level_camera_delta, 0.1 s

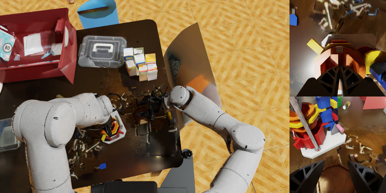R -36 1089 378, -76 65 3, 7 4 100, 43. L -191 1060 289, -1 100 3, -44 -3 90, 5. Camera 1194, -1 92 38, 100 1 0

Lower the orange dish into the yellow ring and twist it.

R500500500500500500499 L500503500500500500495
